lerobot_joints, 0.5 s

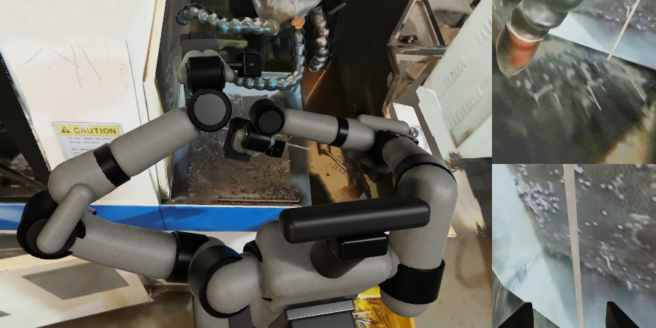R joints -46 17 -61 -119 -92 -87 -82, 407 71 133, 72 7 -69, -67 32 -66, 35. L joints 50 126 126 -133 23 65 -91, 394 156 372, 54 1 -84, -84 1 -54, 89. Camera -136 182 965, 47 -13 -87, -14 -99 7
{"right_j1.pos": -46.0, "right_j2.pos": 16.8, "right_j3.pos": -61.0, "right_j4.pos": -119.5, "right_j5.pos": -91.5, "right_j6.pos": -87.2, "right_j7.pos": -82.1, "right_grip.pos": 39, "left_j1.pos": 50.3, "left_j2.pos": 126.1, "left_j3.pos": 126.2, "left_j4.pos": -133.5, "left_j5.pos": 23.2, "left_j6.pos": 64.7, "left_j7.pos": -91.0, "left_grip.pos": 99}

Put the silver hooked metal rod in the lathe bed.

{"right_j1.pos": -45.9, "right_j2.pos": 14.1, "right_j3.pos": -63.4, "right_j4.pos": -116.8, "right_j5.pos": -105.9, "right_j6.pos": -88.1, "right_j7.pos": -70.2, "right_grip.pos": 39, "left_j1.pos": 50.3, "left_j2.pos": 126.1, "left_j3.pos": 126.2, "left_j4.pos": -133.5, "left_j5.pos": 23.2, "left_j6.pos": 64.7, "left_j7.pos": -91.0, "left_grip.pos": 99}
